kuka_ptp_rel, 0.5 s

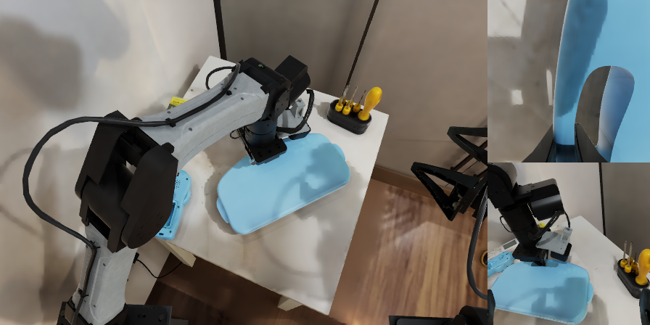R joints -6 41 41 -25 -50 -10, 243 -206 277, 66 70 -28, 68 -71 -17, 97. L joints -38 125 104 -65 -3 23, 345 46 59, 7 1 -100, -88 -48 -6, 11. Camera 14 52 709, 43 4 -90, 4 -100 -2

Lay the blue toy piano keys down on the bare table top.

R: GRIP(98.2)
L: PTP_REL {A1 0.01, A2 -0.24, A3 -0.27, A4 0.29, A5 -0.04, A6 -0.11}
L: GRIP(0.0)
